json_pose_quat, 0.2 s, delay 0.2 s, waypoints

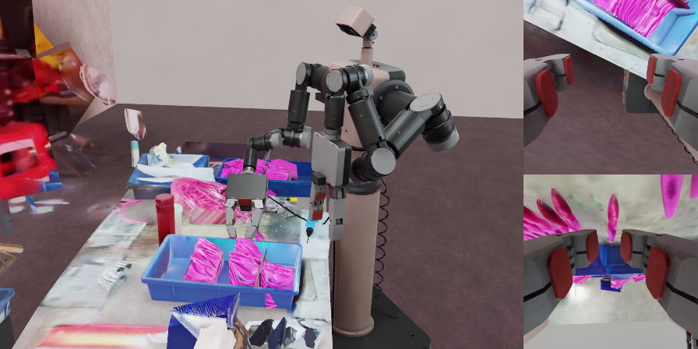R 486 75 32, 37 76 -54, -89 45 3, 36. L 343 412 202, 1 -3 -100, -2 -100 3, 106. Camera 996 1677 874, -32 -88 -34, -94 34 0
{"right": {"position": [0.486, 0.075, 0.032], "rotation": [0.402, -0.454, 0.751, 0.263], "gripper": 0.036}, "left": {"position": [0.343, 0.412, 0.202], "rotation": [0.016, 1.000, -0.009, 0.007], "gripper": 0.106}}

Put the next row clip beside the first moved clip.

{"right": {"position": [0.488, 0.080, 0.028], "rotation": [0.401, -0.457, 0.750, 0.262], "gripper": 0.033}, "left": {"rotation": [0.016, 1.000, -0.008, 0.007]}}
